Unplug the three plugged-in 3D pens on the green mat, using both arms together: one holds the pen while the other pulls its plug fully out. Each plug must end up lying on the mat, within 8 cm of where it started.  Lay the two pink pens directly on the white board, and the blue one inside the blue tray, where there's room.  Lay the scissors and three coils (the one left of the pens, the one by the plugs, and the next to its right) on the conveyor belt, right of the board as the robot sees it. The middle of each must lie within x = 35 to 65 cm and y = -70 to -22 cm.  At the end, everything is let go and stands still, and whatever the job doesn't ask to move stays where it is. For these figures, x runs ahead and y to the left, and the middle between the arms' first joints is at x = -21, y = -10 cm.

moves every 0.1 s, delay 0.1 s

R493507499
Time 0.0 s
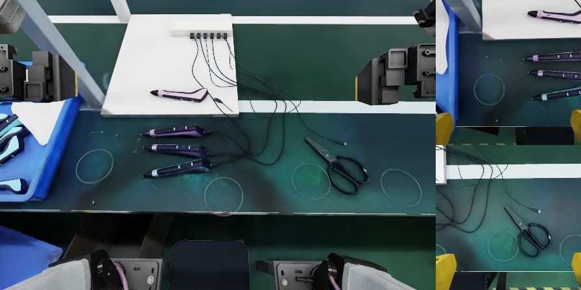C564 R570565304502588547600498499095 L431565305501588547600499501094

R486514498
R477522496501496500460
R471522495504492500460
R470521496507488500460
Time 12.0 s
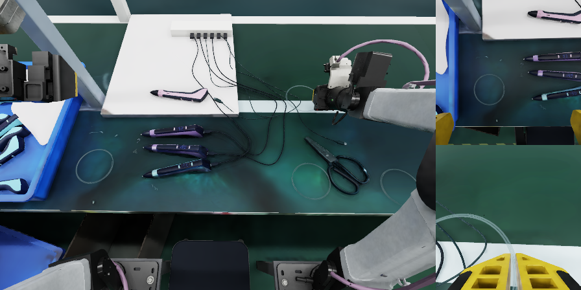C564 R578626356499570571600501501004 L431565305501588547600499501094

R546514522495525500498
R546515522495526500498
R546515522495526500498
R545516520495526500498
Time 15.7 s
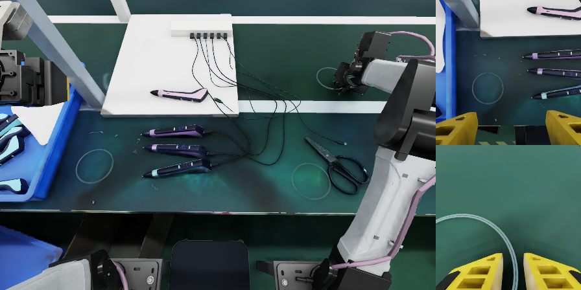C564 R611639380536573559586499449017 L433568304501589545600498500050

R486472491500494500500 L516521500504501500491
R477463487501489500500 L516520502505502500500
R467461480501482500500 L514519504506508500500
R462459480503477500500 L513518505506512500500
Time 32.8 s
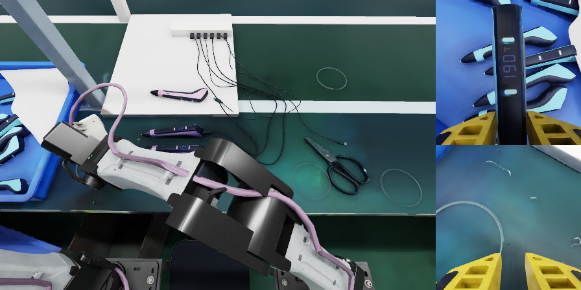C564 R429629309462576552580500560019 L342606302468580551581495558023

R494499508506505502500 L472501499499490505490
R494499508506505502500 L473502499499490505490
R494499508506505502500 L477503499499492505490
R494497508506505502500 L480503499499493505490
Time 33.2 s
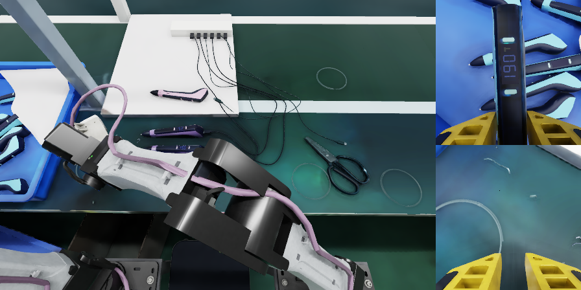C564 R429630309462577552580499559019 L338606303465579550578496562023

R494495508506505503500 L482503499499494505490
R494493508506505503500 L482502499499495505490
R494493507506504503500 L483502499499495505490
R495494506505503502500 L483502500499495505490
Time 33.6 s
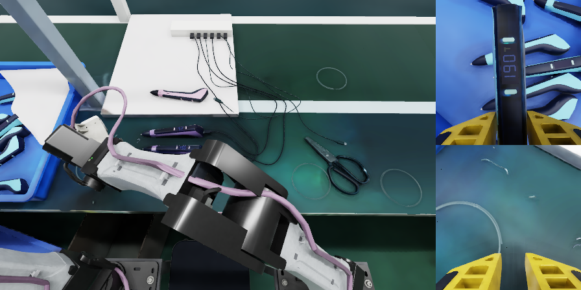C564 R428631310463576554581499558019 L338606302465580549578496563023

R497495504503502501500 L485502500500496505490
R499497503 L489500500500497504490
L493497501501499503490
R501502500 L496498501
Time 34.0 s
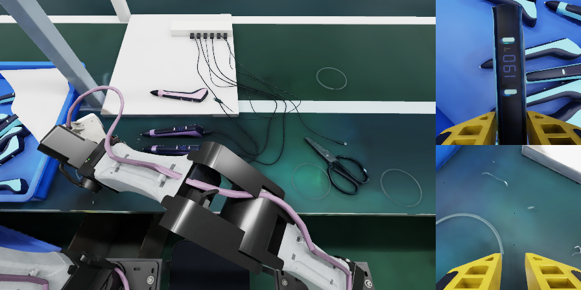C564 R427629311463573558583498556019 L334607302460579547575499566023

R501502499
R501502499
R501502499
R501502499
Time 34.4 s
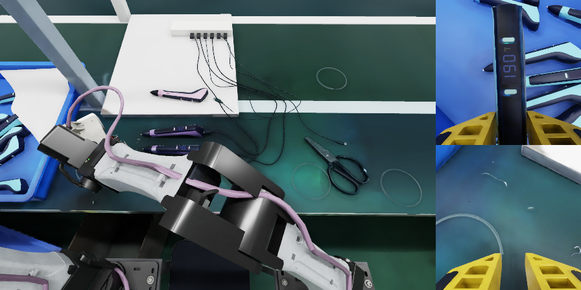C564 R427629311463573558583498556019 L333606302459578547575500566023

R501502499
R501502499
R501501499
R501501499
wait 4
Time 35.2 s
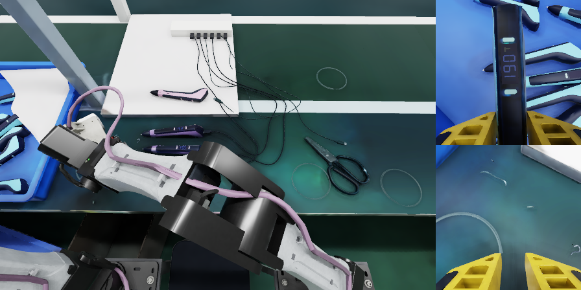C564 R427629311464573558583497556019 L333606302459578547575500566023

hold
R494505499 L492504500500494500490
R488510498 L482508500500488500490
R486517498 L471512499499481500490
R487522496500499501500 L463513498499475501490
R492521496 L460512498500472502490
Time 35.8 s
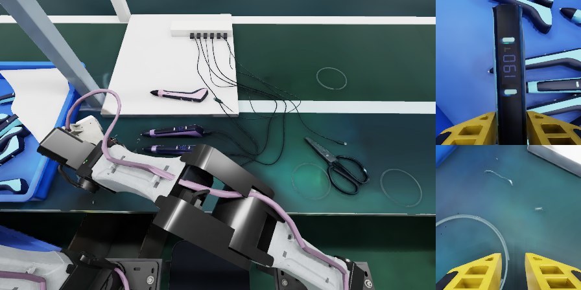C564 R424633311464573557583497556019 L328610302456579543568498573023

R494517498 L460510498500471503490
R495512500501500503500 L461511498500470503490
R497512500 L463513500500470503490
R499512499 L467519500499470502490
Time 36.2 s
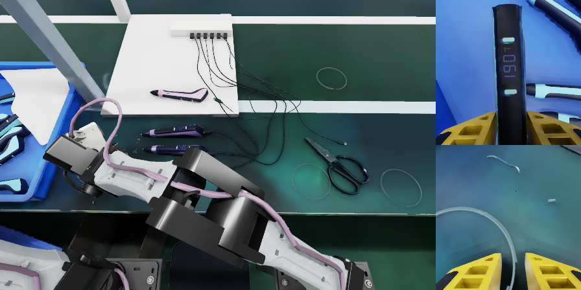C564 R423638311463573557583498556019 L315615301446579530547498588023

R500512498 L470523499499470502490
R501511498 L476530498498477501490
R502511498 L481535496498484500490
R502511497 L486535496497491500490
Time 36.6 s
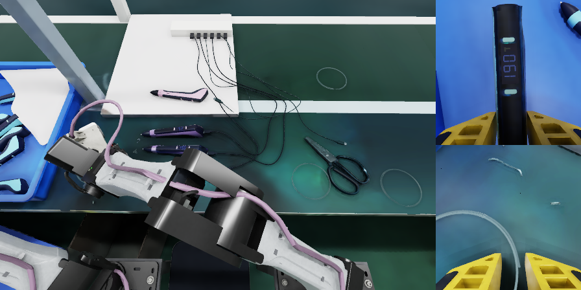C564 R422638311462572558583499556019 L305623303440578517525498597023

R503511497 L488531498498494502490
R503511497499500499482 L490523500499496503490
R503511497499500498482 L490516500499497504490
R505511497499500497494 L492507500499497504490
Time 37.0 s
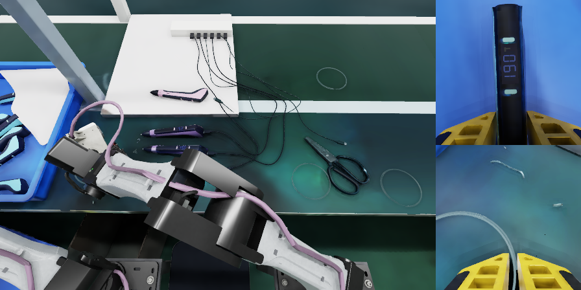C564 R421638311461571558583500556006 L303634303442580513521499598023

R505511497499500497500 L494503499499497504490
R505503497499500497500 L496501498498497503490
R506496497498500496500 L496501497498497503490
R506496497498500496496 L497502497498497502490
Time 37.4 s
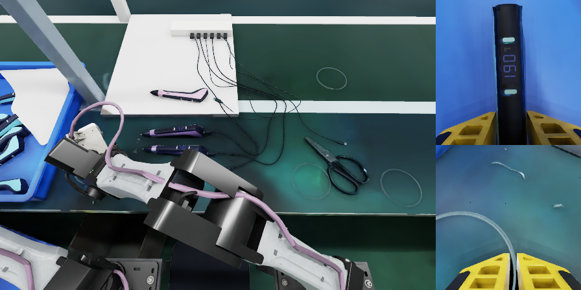C564 R421638311460570559583500556006 L302635303441579514521499598023

R506490497498500496496 L497502497498497502490
R505485497498500497496 L498502497498498502490
R504481498498500497496 L499501499
R504479498
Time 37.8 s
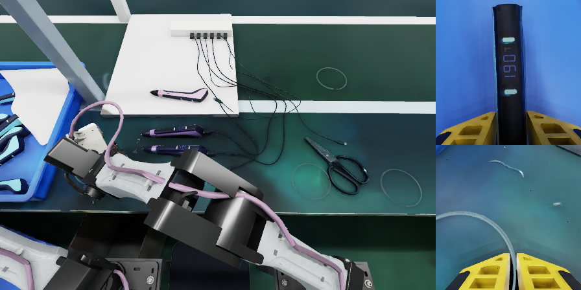C564 R422638311462571559583499556006 L301635302439579512519500598023

R503478498
R502475499 L502502501
R501472499 L503502500
R500469499 L503503500
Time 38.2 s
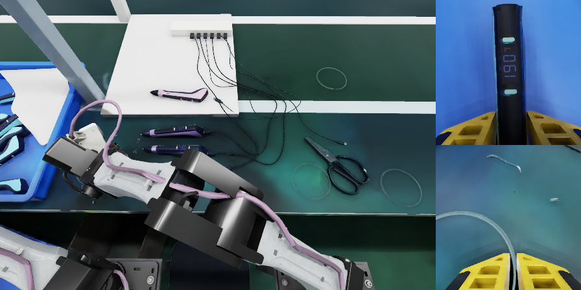C564 R423638310464573558583498555006 L301635302438578511519501598023

R500468500 L502503500
R500468500 L502502500
R499469501
R498469501502499502496
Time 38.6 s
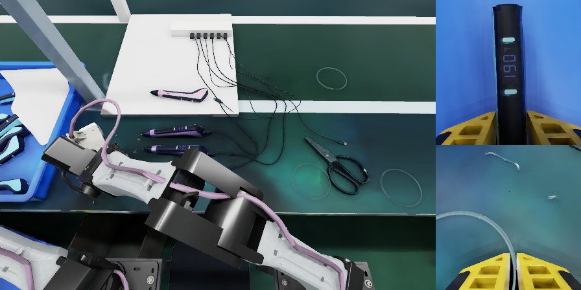C564 R423638310465574557584498555006 L301635302438578511519501598023

R498469501502499502496
R498469501502499502496
R497470501502499503496
R494472503503499504496
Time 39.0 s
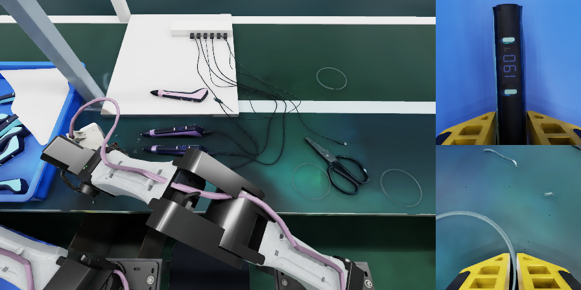C564 R425637310467576556583496555006 L301636302438578511519501598023

R492475504503499505496
R493483503502499505496
R496493502501500503496
R497501501
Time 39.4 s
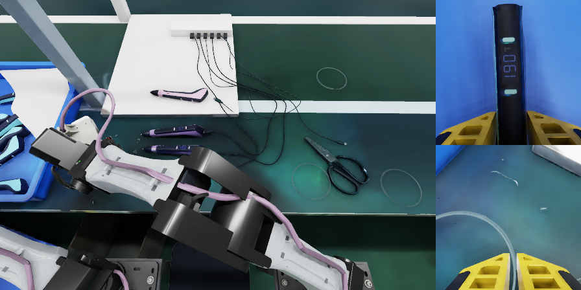C564 R423630310464574557583497556006 L301636302438578511519501598023

R498504501
R498503501
R499504501
R500505500
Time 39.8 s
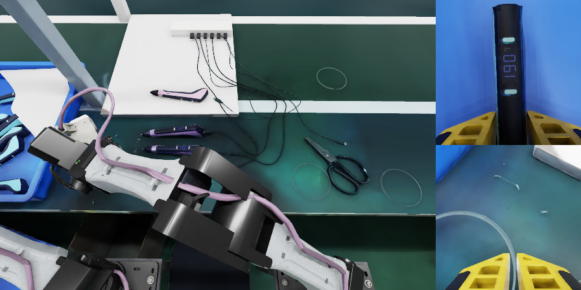C564 R423629310463573558583498556006 L301636302438578511519501598023

R500505500
R501506500
R501506500
R501506500
R501506500
R502505500
R501505500
R501505500
R501505500
R501505500
R504495500 L500500500500500500515
R506485500 L500500500500500500515
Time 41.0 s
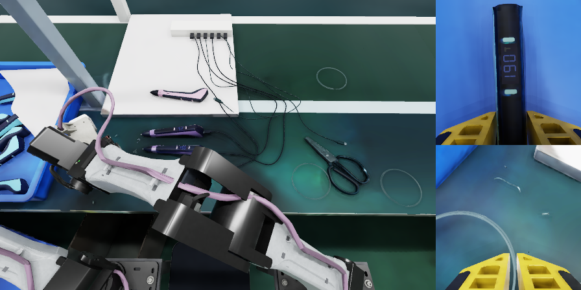C564 R422629310462572558583499556006 L301636302439578511519501598023

R516477506500502499496 L502489499500500500513
R524468511500503500496 L503479498
R532464516501505501496 L508466498
R540462523501506502496 L511451498
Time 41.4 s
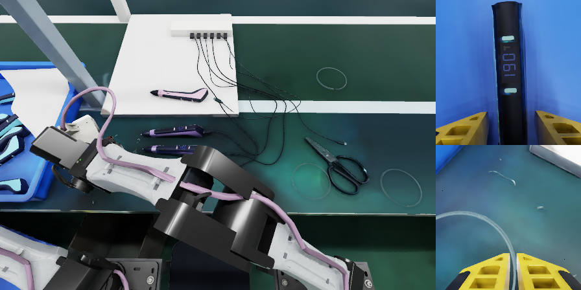C564 R426629311465574557583497555006 L302636301440579510519502598036

R542467527502507502496 L519441500
R542475526502506502496 L526439502502500503500
R539480524502506502496 L536452503501502502500
R537481522502505503496 L541467502500505501500
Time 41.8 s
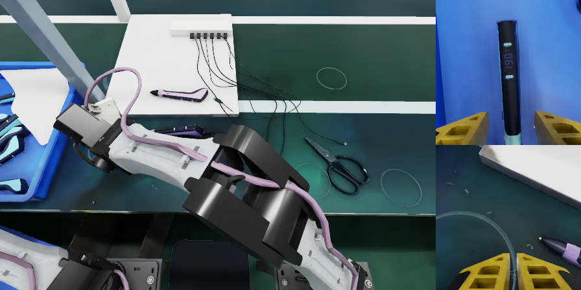C564 R439625319470575559588497548006 L307623302439578512520501598036

R535478523503505504496 L544482501500511500500
R535476524503505504496 L543487503500518501500
R535475525504505504496 L541486506502523503500
R536476525504505504496 L539481511503527505500
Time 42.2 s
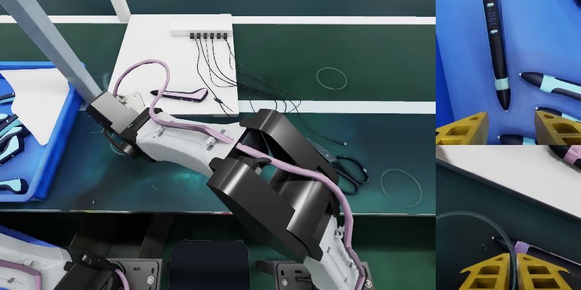C564 R452625326475576560591497541006 L323621300445582516530501595036

R536478524504504503496 L538479515504529506500
R536479524504504503496 L538479517504531506500
R536479524504504503496 L540482516504531505500
R536479524504504503496 L542484515504531505500
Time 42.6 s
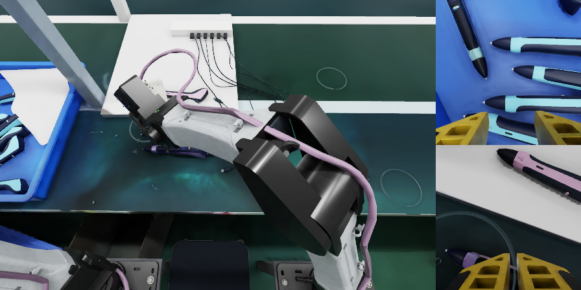C564 R464625334479575562594497535006 L337619301451581531553500584036

R536479524504504503496 L544486514503531504500
R536479523504504503496 L544486514504532504500
R536480523503504503496 L545486514504532504500
R536480522503504502496 L546488513504532504500
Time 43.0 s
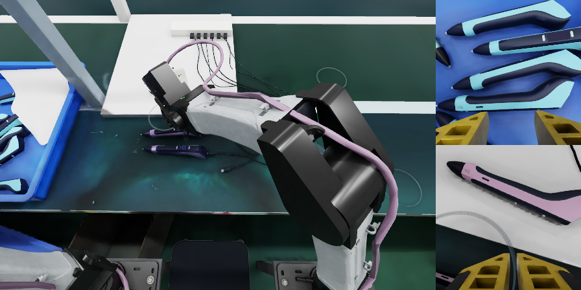C564 R476624342483575564596497528006 L351618303462581545575499566036

R536480522504504502496 L548489512503532503500
R536481521504504502496 L550490511503532502500
R537481521504504502496 L552492510502532501500
R537481523504504502496 L554494508502532501500
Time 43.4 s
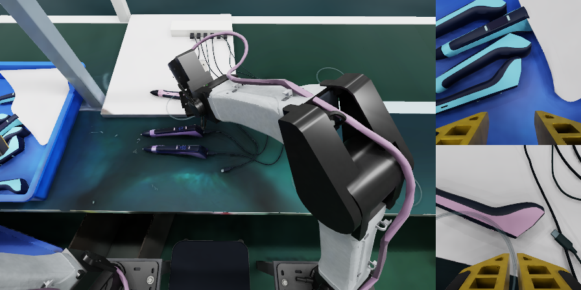C564 R488624349488575565598498521006 L364617306475579556591499542036

R537480523504504502496 L555495507502532500500
R536480522504504501496 L555495506502532500500
R535480522504504501496 L555495505502531499500
R535480523504504501496 L556495504501531499500
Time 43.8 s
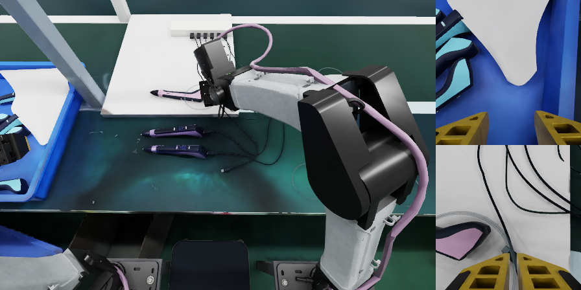C564 R501624357492575565599498514006 L379616308492579561599500514036

R535480525504504501496 L557496503501531499500
R535480527504504501496 L557496502501531498500
R535484526503504501496 L557497501501531498500
R535491524502504500496 L557496500501531497500
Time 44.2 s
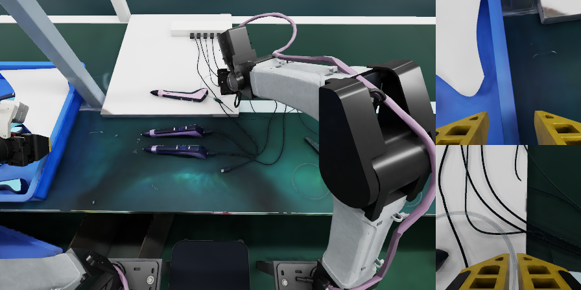C564 R514621365496573568600499507006 L393616310509579561599500485036

R535498522500504499496 L558496499502531497500
R536502522499504499496 L558495499502531497500
R536501522499504499496 L557495498502530497500
R537499522499504499496 L557495498501530497500
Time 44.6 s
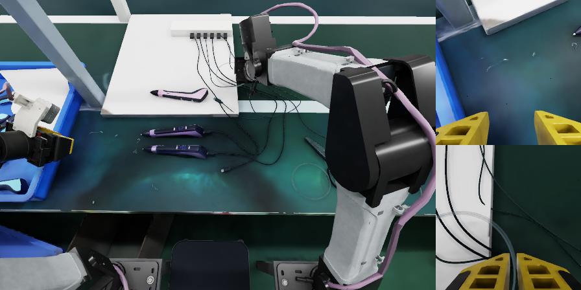C564 R525620373500572569600500500006 L409617311527579555590500456036

R537498522499504499496 L556494498501529497500
R536499522499504499496 L555494498501529496500
R536501521499504499496 L553493498501529496500
R537502520498504499496 L551493499501528496500
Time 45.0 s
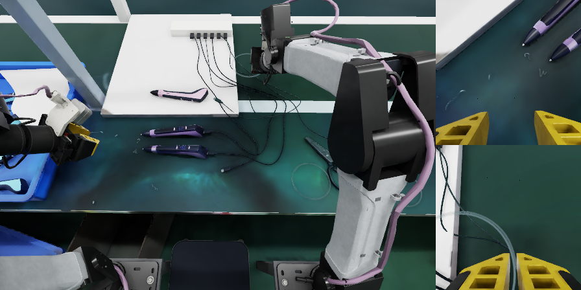C564 R538619381505572569600500493006 L425617312541579544573501431036

R536504520498504499496 L551494500500528496500
R536506521498505499496 L551495499499528495500
R533513521498505500496 L550495498499528495500
R530520521498504500496 L550495497499527495500
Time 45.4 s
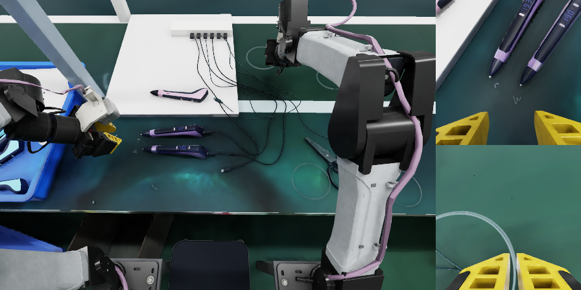C564 R550620389510572569599500486006 L440617313552580531549502413036

R523529520497504500496 L550495497498527495500
R518534519497503499496 L550496496498527495500
R511533516 L548501496497527495500
R507528511 L543504495497525495500
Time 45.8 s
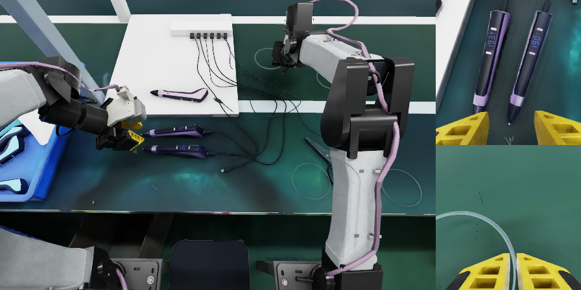C564 R557630396513573567598500482006 L455617315559580515522502403036

R505517508 L532504494496519496500
R505508508 L523506493497515496500
R505503508 L518507493497513496500
R505502508 L516508494497512496500
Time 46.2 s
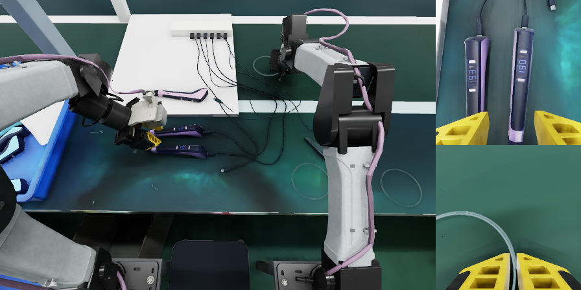C564 R557637398513575565598499482006 L464621315561580502502501400036

R505504507 L515508495496510496500
R505503506 L511503494497507496500
R505500505 L508502495497505496500
R505498504 L506502495497504496500
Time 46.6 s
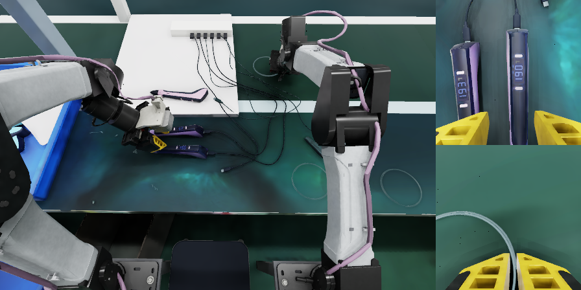C564 R557639398513574566598499482006 L467625315561579496493501400036

R504498504 L506504495496504496500
R504498503 L506505496497504497500
R504498503 L506505496497504497500
R504498503 L506503497498503497500
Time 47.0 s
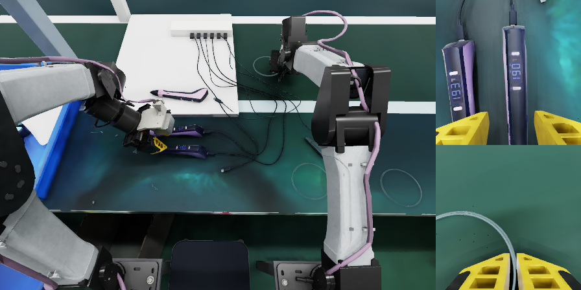C564 R558639399513574566598499482006 L467627314561579494490500400036

R503499502 L505501496497502497500
R501499502 L505500496497502497500
L505499495497502497500
L505499495496501497500
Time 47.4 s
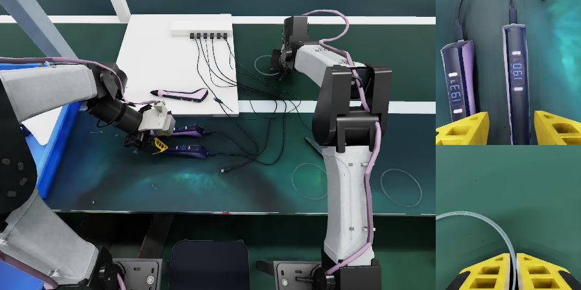C564 R559639400513573567598499481006 L467628315561579494489501401036

L505498495496501497500
L504498495496501497500
L503497496497500497500
L503497497498500498500
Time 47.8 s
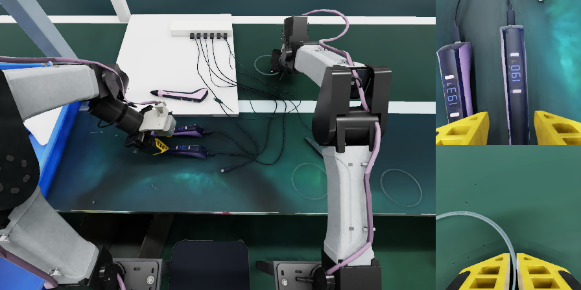C564 R559639400513573567598499482006 L468628314562578492488500401036

L502497498
L501498499
hold
hold
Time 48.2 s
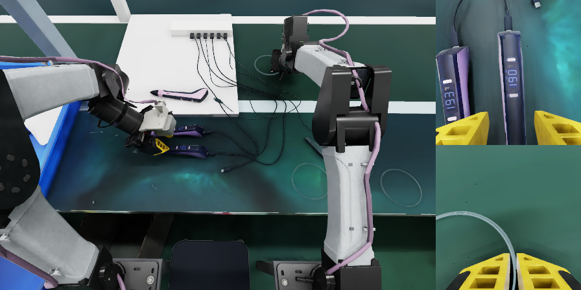C564 R559639400513573567598499482006 L468628313563577491488498401036

hold
R500500499500501500514
R500500499500501500513
R501500499500501500510
hold
